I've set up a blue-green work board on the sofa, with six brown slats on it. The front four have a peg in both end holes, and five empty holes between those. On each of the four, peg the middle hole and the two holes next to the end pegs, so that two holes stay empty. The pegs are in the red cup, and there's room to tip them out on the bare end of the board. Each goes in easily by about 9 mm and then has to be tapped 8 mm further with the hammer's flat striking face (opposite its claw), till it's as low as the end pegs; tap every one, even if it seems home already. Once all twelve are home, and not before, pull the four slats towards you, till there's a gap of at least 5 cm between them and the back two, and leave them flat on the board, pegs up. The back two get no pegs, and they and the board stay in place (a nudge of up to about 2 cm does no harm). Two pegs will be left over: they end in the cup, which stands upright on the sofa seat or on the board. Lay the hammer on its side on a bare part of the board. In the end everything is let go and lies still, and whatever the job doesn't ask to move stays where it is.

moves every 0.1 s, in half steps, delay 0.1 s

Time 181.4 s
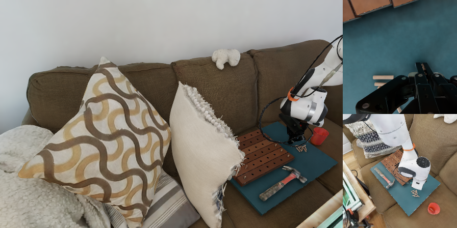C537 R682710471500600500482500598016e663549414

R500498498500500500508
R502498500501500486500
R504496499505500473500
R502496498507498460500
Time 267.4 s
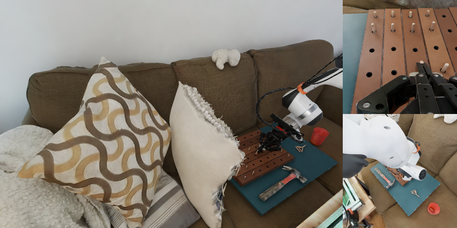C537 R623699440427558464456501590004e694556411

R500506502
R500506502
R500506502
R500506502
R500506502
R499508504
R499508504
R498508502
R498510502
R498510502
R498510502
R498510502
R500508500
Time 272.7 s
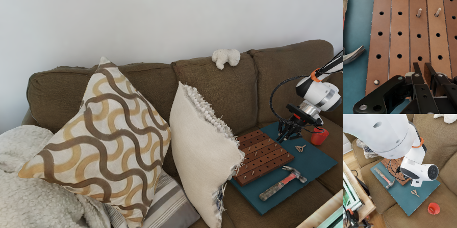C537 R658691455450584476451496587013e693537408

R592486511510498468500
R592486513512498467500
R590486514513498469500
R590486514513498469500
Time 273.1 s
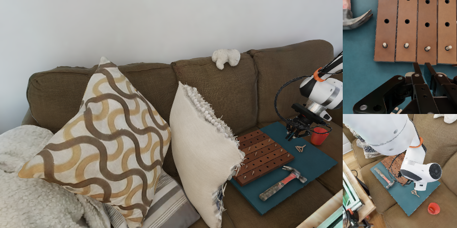C537 R670692459463591481448496585013e691534408

R592486513513500469500
R592488511513500469500
R590488512513500471500
R590488512513500471500
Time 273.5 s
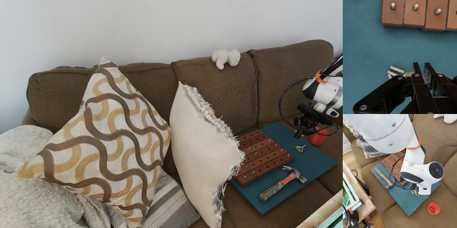C537 R685692464477597488446497584013e689533408

R583488511511500473500
R560488503509502480500
R549488499507502482500
R542490498505502485500
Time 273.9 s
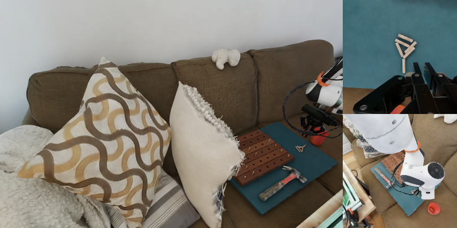C537 R697692468490599495443498582013e687533409

R540492497506502487500
R536492495504504489500
R531494492502504489500
R527496491502504491500
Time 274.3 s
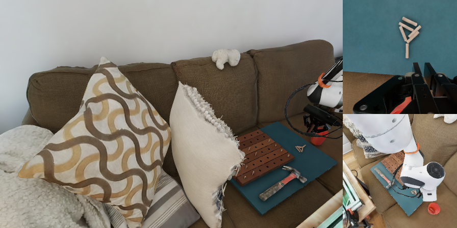C537 R702691470495600498442499582013e686533409

R521498492502504491500
R519500490503504493500
R519502490503504493500
R518502488501504494500
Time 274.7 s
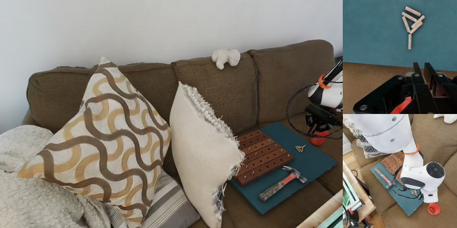C537 R705691471498600500442499581013e685533409

R514504487501504496500
R508504486500506498500
R503504485
R503504485
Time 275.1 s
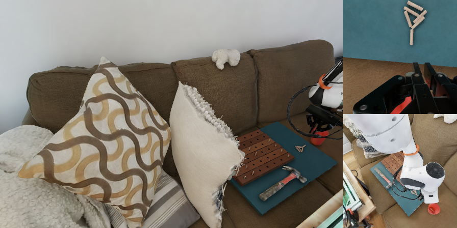C537 R706691471499600500442499582013e685533409

R503504485
R503504485
R501504486
R502502489
R501502494
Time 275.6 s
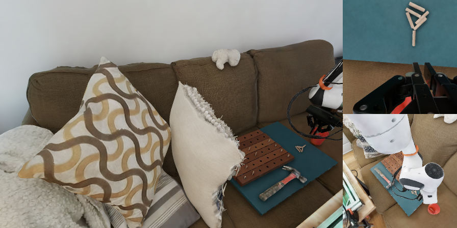C537 R706691469500600500444500583013e685533409

hold
hold
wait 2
R495508497508498488500
R491520494516498477500
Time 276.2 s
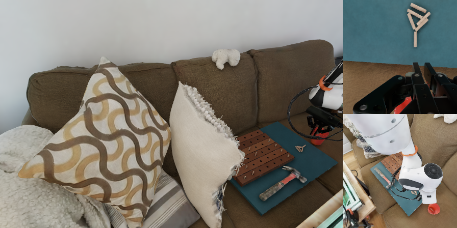C537 R707692470502600502444499583013e682534410

R481530487520496468500
R474538482524496463500
R472540483525496461500
R479538486525498459500
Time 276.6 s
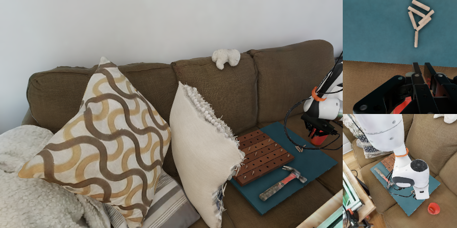C537 R703697467519597515442499582013e668540412

R486536488527498458500
R491534494527498458500
R491534496529498458500
R495532497527498458500
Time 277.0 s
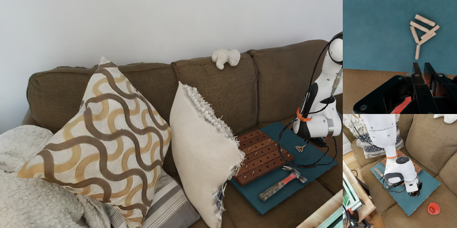C537 R700702464536589526442500581013e646552410

R500524502520496468500
R505520513514496479500
R510518521510498488500
R517512523507500495500
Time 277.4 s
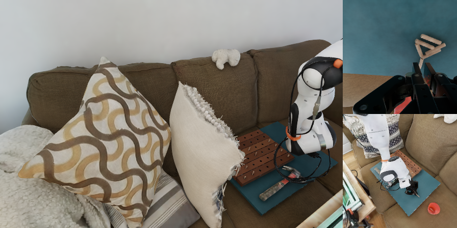C537 R698705462545583532440501580013e633562406

R517510523506502497500
R510508521
R507510515
R505510513
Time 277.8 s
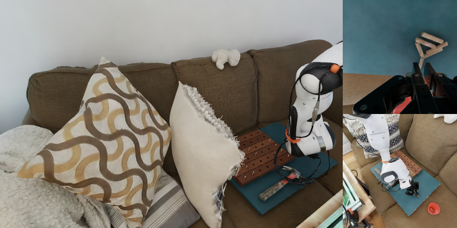C537 R699705463545583533440500580013e632565406

R506510511
R506510511
R506510511
R506508511
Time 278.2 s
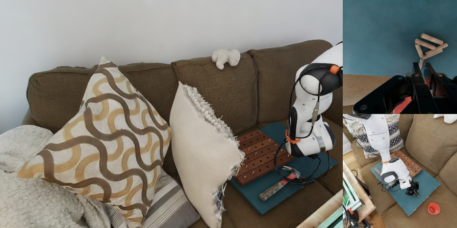C537 R699706463545583533440500580013e632566406

R506508511
R506508511
R506508511
R504510509
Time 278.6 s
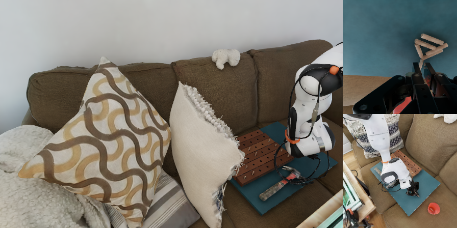C537 R700707464546582534441499581013e632567406

R503510506
R501508504
R500506502
hold
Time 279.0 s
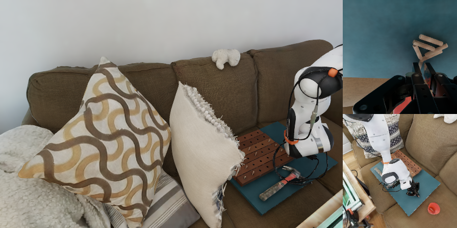C537 R700708465546582534442499581013e632568406

R500504500
R500504500
R500506498
R500506498
